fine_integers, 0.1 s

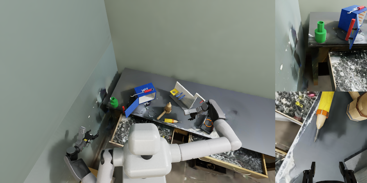R 370 -439 90, 12 30 -95, 99 8 15, 55. L 257 415 132, 74 -33 -58, -39 -92 3, 70. Camera -161 42 1340, 56 -2 -83, -6 -100 -2
36959,-43881,9005,-20103,-22204,-4611,5499,25723,41537,13226,25723,-5069,13148,7040

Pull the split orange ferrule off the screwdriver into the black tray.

36589,-36661,7156,-20903,-19711,-5280,5624,25723,41537,13226,25723,-5069,13148,7040
